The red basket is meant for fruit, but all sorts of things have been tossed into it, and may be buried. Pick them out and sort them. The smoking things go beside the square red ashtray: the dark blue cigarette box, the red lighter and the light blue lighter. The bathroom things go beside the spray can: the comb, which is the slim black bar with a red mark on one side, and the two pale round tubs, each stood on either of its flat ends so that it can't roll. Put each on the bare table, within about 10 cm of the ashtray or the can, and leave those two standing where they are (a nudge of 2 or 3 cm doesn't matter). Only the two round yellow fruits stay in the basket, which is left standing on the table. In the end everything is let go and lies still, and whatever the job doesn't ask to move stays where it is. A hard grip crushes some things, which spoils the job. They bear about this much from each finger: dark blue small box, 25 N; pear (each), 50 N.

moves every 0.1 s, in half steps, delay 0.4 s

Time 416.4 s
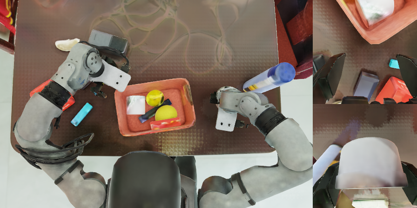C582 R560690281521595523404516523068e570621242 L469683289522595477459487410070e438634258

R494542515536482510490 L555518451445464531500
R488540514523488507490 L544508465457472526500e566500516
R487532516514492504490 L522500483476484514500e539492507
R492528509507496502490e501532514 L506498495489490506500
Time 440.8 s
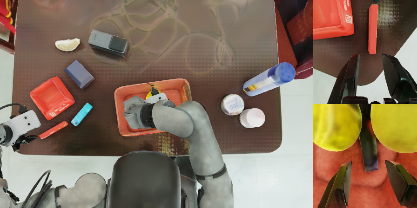C582 R492706271511599498538494408046e516628261 L407694254522597505550493414030e421631215

R508510501e493502498
R509510498e493500498
R507510499
R509510498
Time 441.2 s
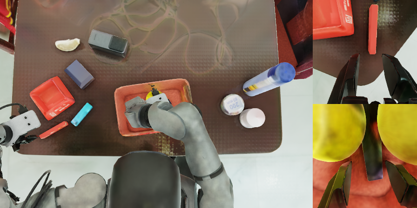C582 R492710272511599498538494408045e514630260 L407694254522597505550493414030e421631215

R507510499
R508510497
R506510498
R506510498
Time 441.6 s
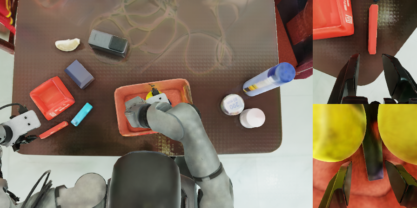C582 R492710272510599498538494408045e513629260 L407694254522597505550493414030e421631215

R507510499
R509510498
R508510497
R508510497
R509506495499496498460
R511504494499492498460
R514504489496494495470
R511504494498498497478e488492492
R509504495498500497478e485492491
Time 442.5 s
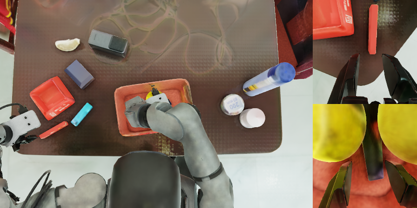C582 R492710272510600499538495408037e513629260 L407694254522597505550493414030e421631215

R508506497499502498478
R502500496497506502490
R493492491492506506490
R482488487489506512490
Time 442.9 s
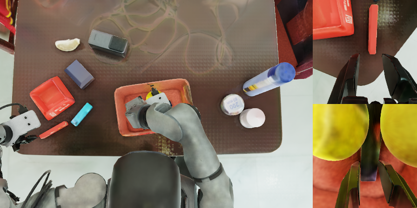C582 R492710272510599500542495410023e512628259 L407694254522597505550493414030e421631215

R472484484488506517490
R468480479486502521490
R467478475484500525490
R470468472476492534490
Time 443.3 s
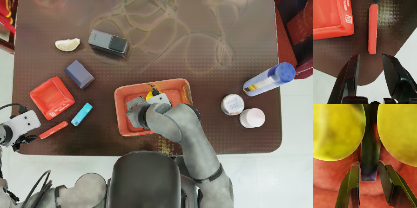C582 R492710271508600497540494409023e512627259 L407694254522597505550493414030e421631215

R472458468471484544490e549478510
R472446471467484549490e556480509
R473438476466486550490
R475428484478484533490
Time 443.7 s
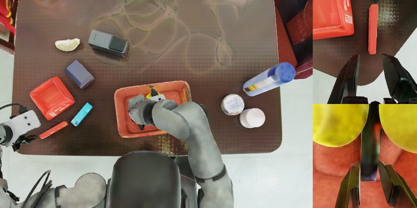C582 R488706269495599489539492408023e517625260 L407694254522597505550493414030e421631215

R474420487490476516490
R484406502504474499490
R498398520512478493490e483432460
R508406529515486490490e485438458
